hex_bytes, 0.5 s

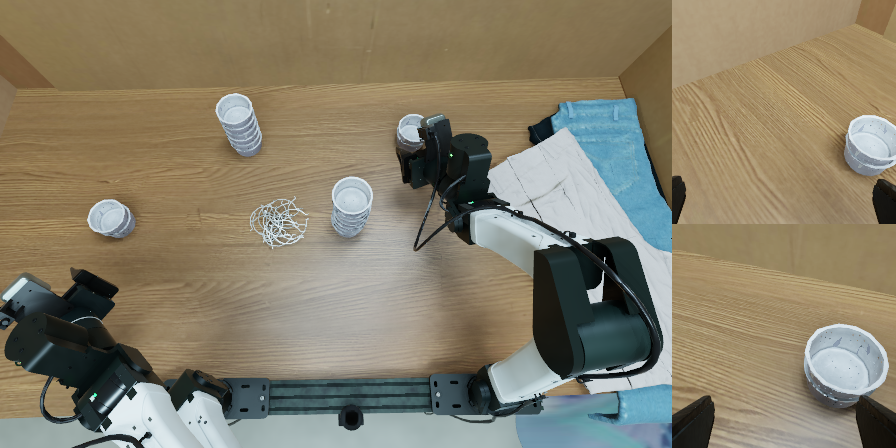R 170 670 409, -33 47 82, 93 0 37, 68. L -450 605 90, -75 39 54, 59 0 81, 91. Camera 801, 1 94 33, 100 -1 0

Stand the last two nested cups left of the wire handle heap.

7CD8F1A4171C88C868009800800800800800800000
